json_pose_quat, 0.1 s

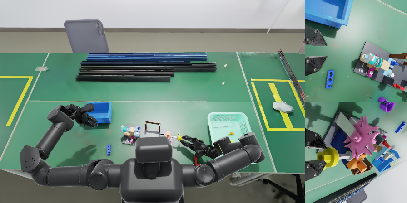R 336 -217 104, 51 78 -37, 70 -12 70, 24. L 390 400 233, 10 -41 -91, -97 -26 1, 22. Camera -161 -12 1384, 54 1 -84, 1 -100 -1
{"right": {"position": [0.336, -0.217, 0.104], "rotation": [0.038, -0.498, -0.662, -0.559], "gripper": 0.024}, "left": {"position": [0.390, 0.400, 0.233], "rotation": [0.135, 0.776, -0.594, 0.167], "gripper": 0.022}}

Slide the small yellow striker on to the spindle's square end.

{"right": {"position": [0.336, -0.212, 0.102], "rotation": [0.040, -0.498, -0.660, -0.562], "gripper": 0.000}, "left": {"position": [0.389, 0.400, 0.233], "gripper": 0.023}}
